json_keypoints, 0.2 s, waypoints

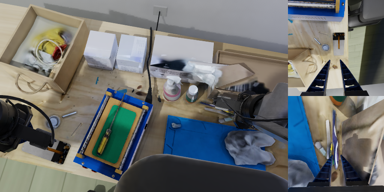R 409 -264 23, 28 2 -96, 96 -5 27, 25. L 190 373 161, 0 0 -100, -99 14 0, 30. Camera 131 23 848, 31 5 -95, 17 -99 0
{"right": {"points": [376.3, -267.2, 137.9, 387.9, -263.3, 16.4, 431.0, -265.5, 28.8]}, "left": {"points": [190.0, 372.5, 281.2, 165.2, 376.4, 161.3, 214.9, 369.2, 161.2]}}

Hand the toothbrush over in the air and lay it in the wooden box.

{"right": {"points": [377.3, -268.3, 132.7, 388.7, -264.5, 11.1, 432.2, -266.6, 23.6]}, "left": {"points": [189.9, 372.3, 281.2, 165.3, 376.2, 161.2, 214.5, 369.1, 161.2]}}
